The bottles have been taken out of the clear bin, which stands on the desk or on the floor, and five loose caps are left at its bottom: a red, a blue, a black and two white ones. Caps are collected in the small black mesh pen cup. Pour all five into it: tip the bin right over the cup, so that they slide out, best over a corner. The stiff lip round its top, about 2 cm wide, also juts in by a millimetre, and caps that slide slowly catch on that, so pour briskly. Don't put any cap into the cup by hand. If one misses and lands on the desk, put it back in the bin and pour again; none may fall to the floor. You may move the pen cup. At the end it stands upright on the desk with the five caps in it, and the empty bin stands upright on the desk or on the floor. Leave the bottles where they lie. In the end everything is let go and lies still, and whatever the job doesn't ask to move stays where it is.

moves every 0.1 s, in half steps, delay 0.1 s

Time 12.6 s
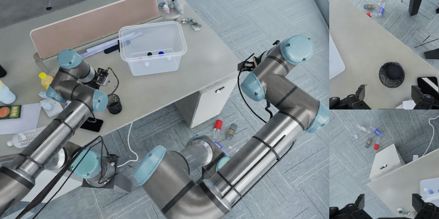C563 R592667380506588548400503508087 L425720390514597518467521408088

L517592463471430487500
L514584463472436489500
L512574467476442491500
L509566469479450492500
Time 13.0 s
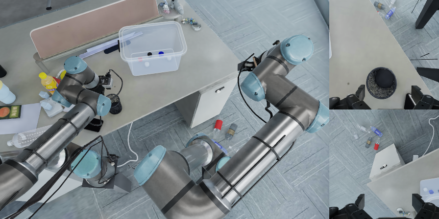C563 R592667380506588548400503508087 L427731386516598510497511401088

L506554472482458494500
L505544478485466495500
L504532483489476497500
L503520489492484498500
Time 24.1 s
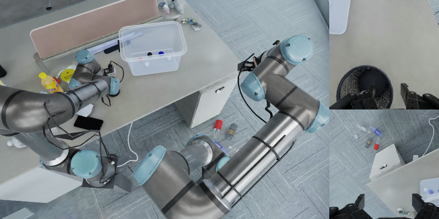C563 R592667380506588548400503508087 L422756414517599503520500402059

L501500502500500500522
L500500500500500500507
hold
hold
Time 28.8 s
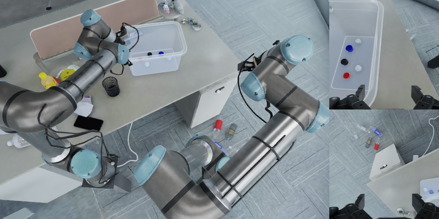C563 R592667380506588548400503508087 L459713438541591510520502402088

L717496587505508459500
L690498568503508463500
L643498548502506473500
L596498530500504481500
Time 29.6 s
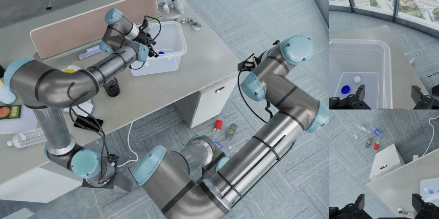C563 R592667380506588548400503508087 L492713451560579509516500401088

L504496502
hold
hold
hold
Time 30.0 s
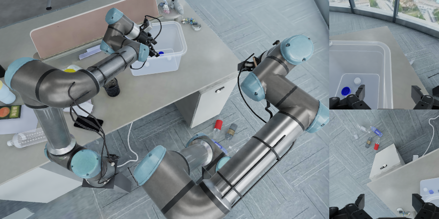C563 R592667380506588548400503508087 L493712451561579510516500401088

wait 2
L500544500
L501620497
L501660494
L500644493
L500604493
L499560494
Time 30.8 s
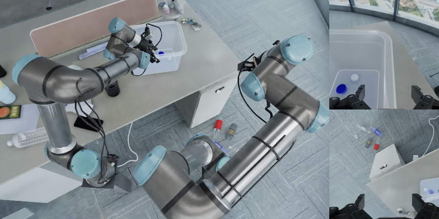C563 R592667380506588548400503508087 L494726451561579510516500401088

L500532496
L499516498
L499508498
hold
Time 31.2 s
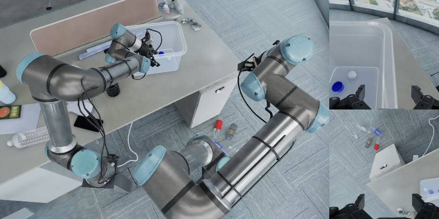C563 R592667380506588548400503508087 L494732451561579510516500401088

hold
L500496500
L500496500
L500496500
L500496500
L501494502
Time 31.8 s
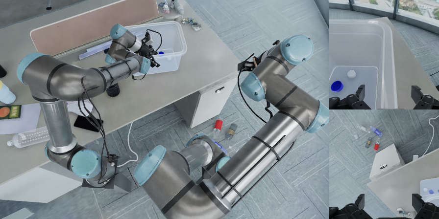C563 R592667380506588548400503508087 L493733451561579509516500401088

L501494502
L501494502
hold
hold
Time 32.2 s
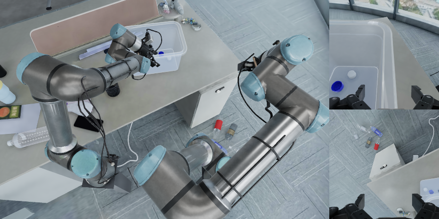C563 R592667380506588548400503508087 L493732451561579510516500401088

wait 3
L503502501
L503504501499500503500
L506504501
L506504501
L507506500500500504500
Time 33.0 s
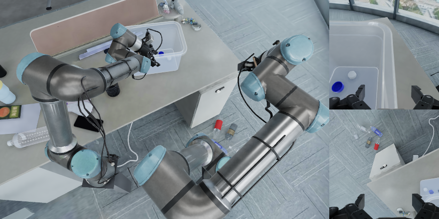C563 R592667380506588548400503508087 L494732451560579510516500401088

L507506500
L507506500
L507506500500500504500
L506506501499500503460
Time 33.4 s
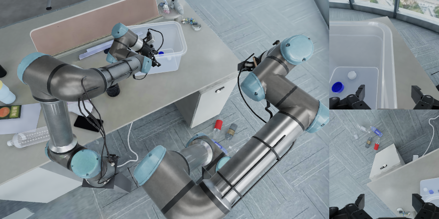C563 R592667380506588548400503508087 L495732451559580510516501401088

L503504501499500503460
L500504500498500501460
hold
L498502501498500501460
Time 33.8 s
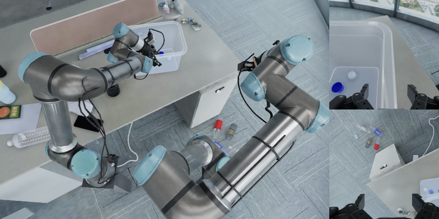C563 R592667380506588548400503508087 L495732451558581510516501401068

L498502501500500500460
L498502501500500500460
L498500501500500500460
L498500501500500500461
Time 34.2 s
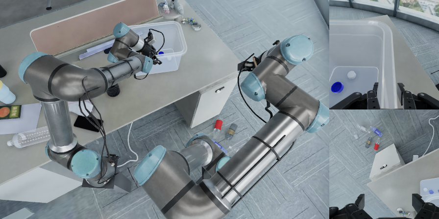C563 R592667380506588548400503508087 L495733451558581510516501401033

L500500500500500500475
L499500498500500500475
L499500498500500500475
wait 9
L499496498497502499490
L497490495494502501490
L494484487489504502490
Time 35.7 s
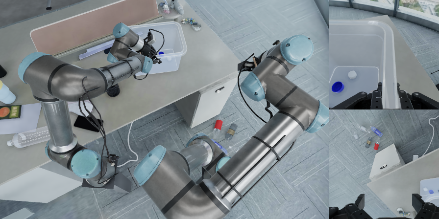C563 R592667380506588548400503508087 L495733451558581510516500401025

L491474482488506503490
L488466477483508503490
L484456470480510503490
L481446462476512503490
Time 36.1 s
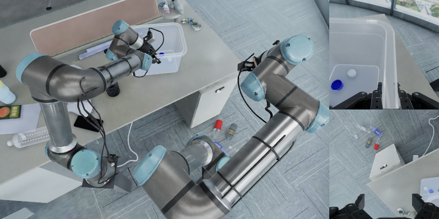C563 R592667380506588548400503508087 L494731449557582504513496401025

L476434454472512504490
L473424446469512503490
L468412437466512502490
L466400430465512501490
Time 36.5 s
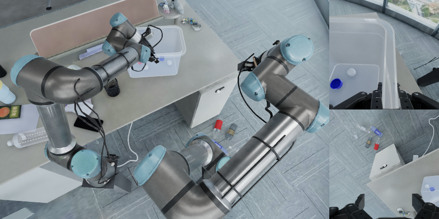C563 R592667380506588548400503508087 L491724443556583492509485402025

L461390423464512499490
L459378415462512495490
L457366409462512495490
L456356403461510494490
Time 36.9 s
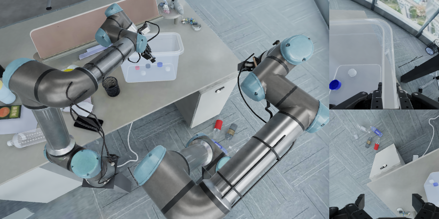C563 R592667380506588548400503508087 L487712434555580476504469405024

L455346398460510492490
L455340394460508492490
L455336389459506490490
L456334388460504489490
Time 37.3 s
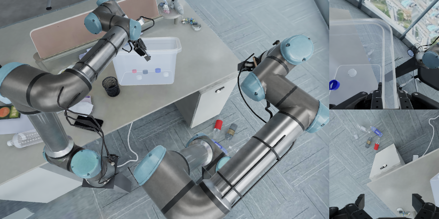C563 R592667380506588548400503508087 L481695422555573461499453412024

L458334387460502489490
L459336389463500490490
L460340391465500489490
L463346396468498490490
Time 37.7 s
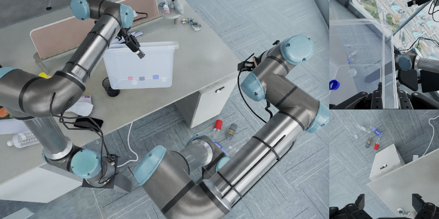C563 R592667380506588548400503508087 L476676408557564448496439421024

L466354401470498490490
L469364409472496489490
L473378415476496491490
L477392425479496492490
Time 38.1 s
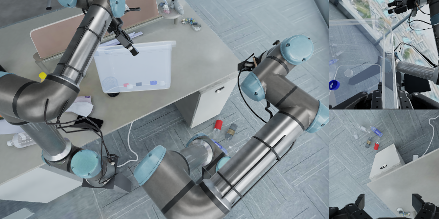C563 R592667380506588548400503508087 L472659396560554441494429430024

L480408437483496492490
L485426450487496494490
L489446464491496496490
L493464478495498496490
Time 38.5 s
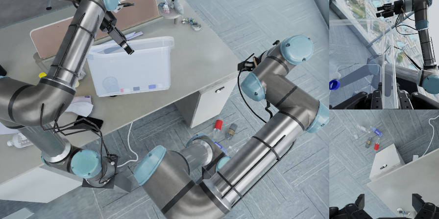C563 R592667380506588548400503508087 L469648388562547437493424436024

L497478488
L499486494
L499492498
L500494500
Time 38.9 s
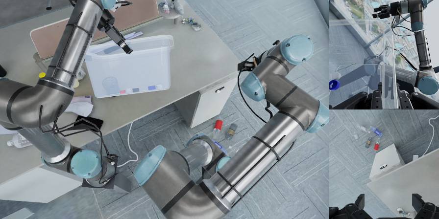C563 R592667380506588548400503508087 L468645386563545437492423437024

L500494500
L501496502
hold
hold
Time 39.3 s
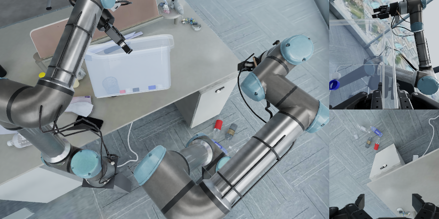C563 R592667380506588548400503508087 L468644386563545437492423437024

hold
hold
hold
hold
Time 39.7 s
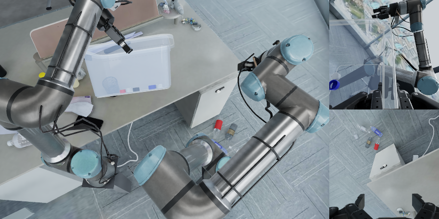C563 R592667380506588548400503508087 L468644386563545437492423437024

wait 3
L498504497499502503490
L490514492500506507490
L481528484501516513490
L470544474504526521490
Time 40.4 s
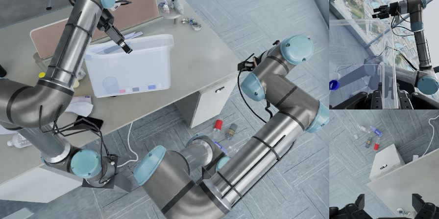C563 R592667380506588548400503508087 L468644386563546437492423437024

L454560467505536530490
L437572464507546538490
L420582465509554544490
L402586471511562552490
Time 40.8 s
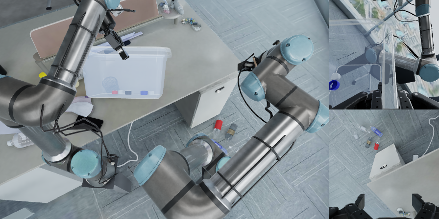C563 R592667380506588548400503508087 L463651382548553430492423436024

L388586483513570555490
L376580497515576559490
L369570516516580560490
L365560537519582561490
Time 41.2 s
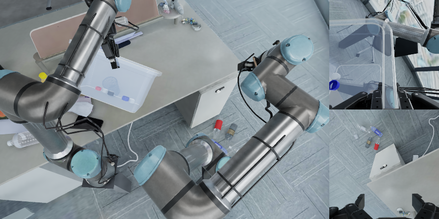C563 R592667380506588548400503508087 L450662379515564425491425434023

L369546558521584560490
L376532577523584559490
L387518591520582556490
L404506602521578553490
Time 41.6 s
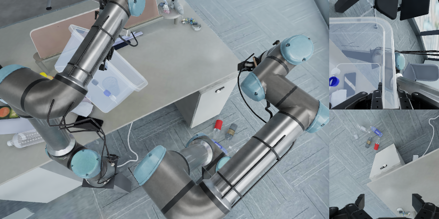C563 R592667380506588548400503508087 L435668385473569433487428432023

L420496606521572548490
L436490606519564542490
L453486598518556536490
L467486584514546529490
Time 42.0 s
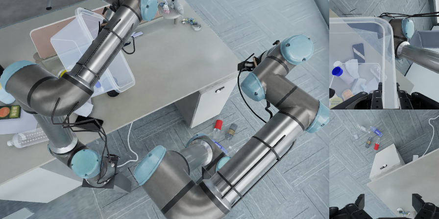C563 R592667380506588548400503508087 L424668397441565452480431431023

L481488564508534521490
L489490542506522513490
L494494525503512508490
L497496514500506504490
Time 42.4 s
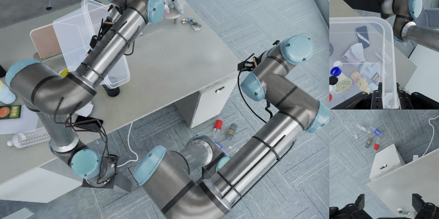C563 R592667380506588548400503508087 L421667405429561465476432431023

L500498507
L499498503
hold
hold
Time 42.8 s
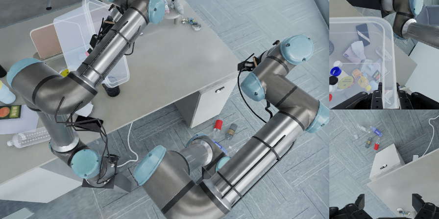C563 R592667380506588548400503508087 L421667406428560466476432431023

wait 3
L493502500503502508490
L488502500503504517490
L481506500506506532490
L477510498507508545490
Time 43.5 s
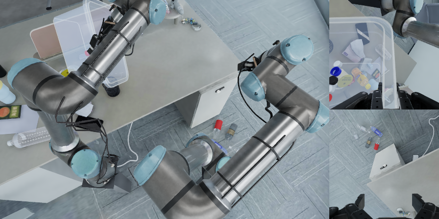C563 R592667380506588548400503508087 L420667406425558467477431431023

L480514498506508555490
L486520500506508562490
L491524501505504565490
L494528501505502568490
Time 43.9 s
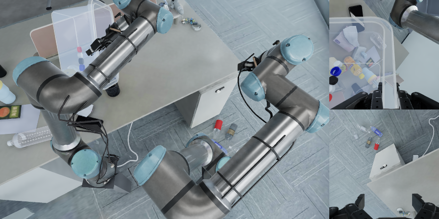C563 R592667380506588548400503508087 L418668406414542471490430430023

L497532502504502563490
L501534502504502559490
L510536501502502548490
L519534500501502539490
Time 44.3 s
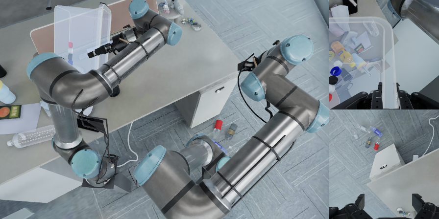C563 R592667380506588548400503508087 L417672406406518472508431428023

L527532498500502531490
L533528496501502525490
L539524495501502521490
L542520492500500519490
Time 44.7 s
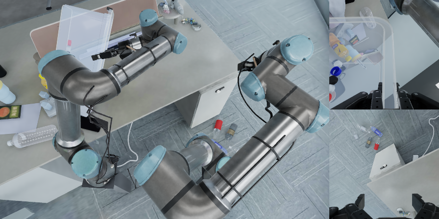C563 R592667380506588548400503508087 L420675407404505473517433428023

L544516491502500518490
L546512490502500518490
L546510490502500518490
L546510490502500518490
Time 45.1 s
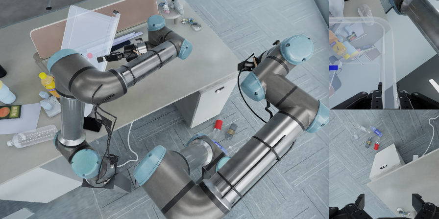C563 R592667380506588548400503508087 L426678406404498474522435427023

L546510490502500518490
L546512490500500519490
L546512490500500519490
L547514492500500519490
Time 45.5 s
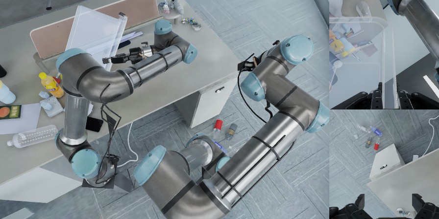C563 R592667380506588548400503508087 L431679405404491474526437427023

L547516492503500520490
L545516493503498520490
L545518493503498520490
L545518493503498520490
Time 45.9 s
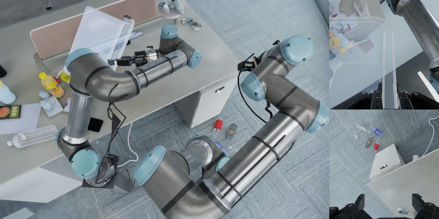C563 R592667380506588548400503508087 L437681404405483474531439427023

L543518494502500518490
L543520494502500518490
L535516495500500514490
L533516496500500514490
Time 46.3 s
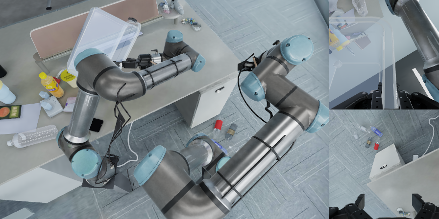C563 R592667380506588548400503508087 L442683404406476474535443426023

L530516495501498513490
L526514496501498513490
L526514496501498513490
L526514496500498512490
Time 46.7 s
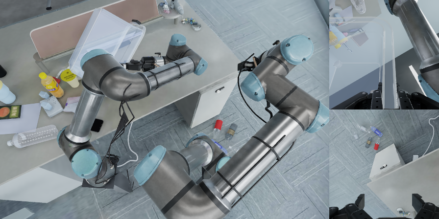C563 R592667380506588548400503508087 L445685404408471474538445426023

L526514496500498512490
L521512496501498509490
L520506497501498509490
L518500498501498509490
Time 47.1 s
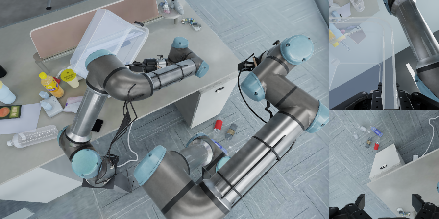C563 R592667380506588548400503508087 L448687403409467473541447426023

L513496499501500506490
L511484498
L506474499
L503464498
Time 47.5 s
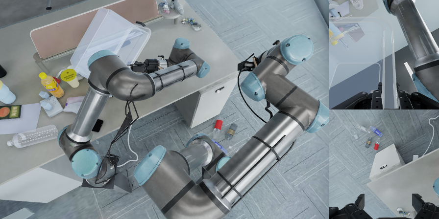C563 R592667380506588548400503508087 L450686404410465473542448426023

L501456497
L500462496
L500472496
L500482496
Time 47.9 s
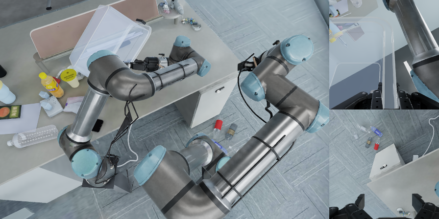C563 R592667380506588548400503508087 L450682404410464474542448426023

L501490497
L499494498
hold
hold
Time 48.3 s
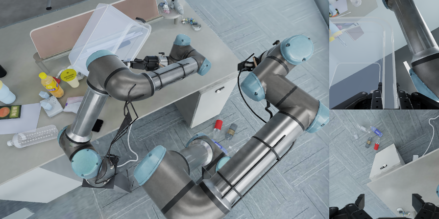C563 R592667380506588548400503508087 L450680403410465473543448426023

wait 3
L497496495501494494490
L493478481506480480490
L488452462511462453490
L486422440518442423490
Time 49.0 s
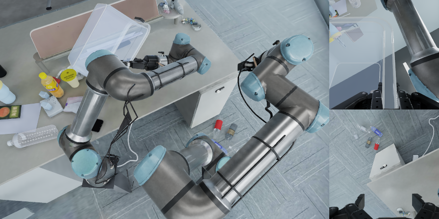C563 R592667380506588548400503508087 L450679402410467470544448427023

L490396426522430392490
L499374418526426368490
L509358419527432351490
L516350427531444349490
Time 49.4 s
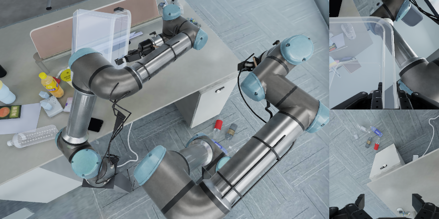C563 R592667380506588548400503508087 L448668394417505445540437433023

L520354438531460361490
L518380453527474389490
L513414471520486426490
L508448483512494455490
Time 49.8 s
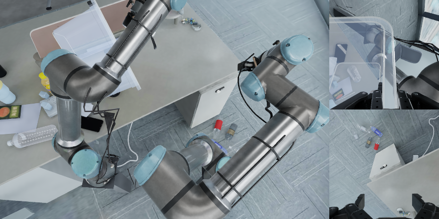C563 R592667380506588548400503508087 L450652386447553434515429431023

L505472492507498477490
L502486496503500489490
L502494499
hold
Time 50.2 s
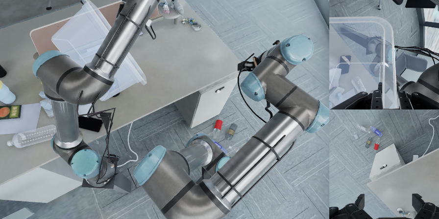C563 R592667380506588548400503508087 L451647385456562435507430428023

hold
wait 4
L502506503501500497490
L507520512500500493490
L518542524497502483490
